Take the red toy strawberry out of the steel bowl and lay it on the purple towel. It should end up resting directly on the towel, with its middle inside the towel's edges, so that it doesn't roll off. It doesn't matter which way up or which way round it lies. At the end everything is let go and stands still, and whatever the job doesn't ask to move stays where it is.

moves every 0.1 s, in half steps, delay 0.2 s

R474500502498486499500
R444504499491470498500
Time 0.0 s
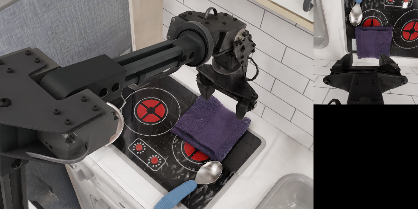C554 R528628343514599509422505563056

R426500502491464498500
R417500506493466498500
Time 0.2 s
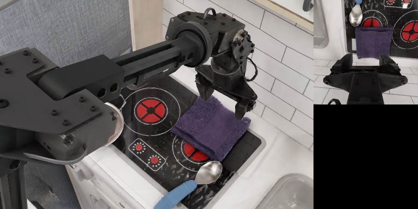C554 R526628343514599509420506560056

R423500505493470498500
R423500505493470496500
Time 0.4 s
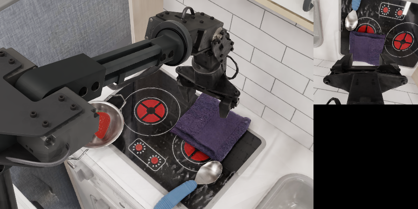C554 R519628344513599508414507551056

R420502503493468496500
R424502502493470498500
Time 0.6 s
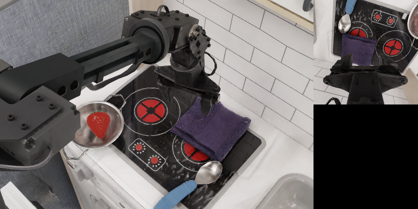C554 R513628344513599508410509543056

R422502503493470498500
R422502501493470496500
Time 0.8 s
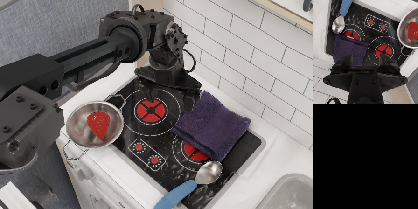C554 R505628345514599507407510535056

R424504500493472498500
R424504502493470498495
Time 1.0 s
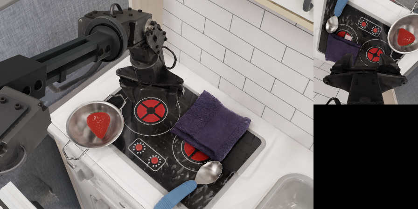C554 R499628345514599507404512526056

R422506503495472495495
R426508500493474496500
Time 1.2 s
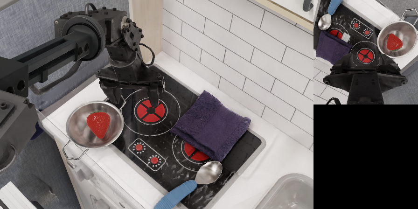C554 R492628346514599506402513516055

R452506497495482497500
R464512496496482499500
